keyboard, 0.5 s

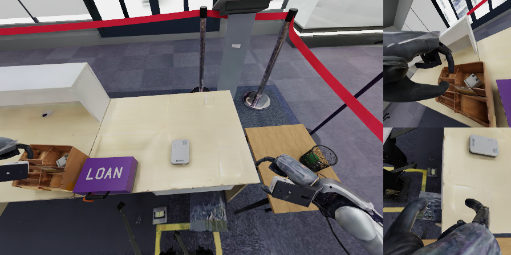R 210 467 138, -59 80 10, -7 -17 98, 61, tips 73 74 133, 63 152 132, 38 110 68, 21 117 74, -1 120 70. L -558 427 175, 0 100 5, -4 5 -100, 23, tips 54 -108 131, 42 -141 135, 17 -116 74, -1 -125 83, -22 -128 77. Camera 638, -3 82 58, 100 3 0

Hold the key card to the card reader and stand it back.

esc
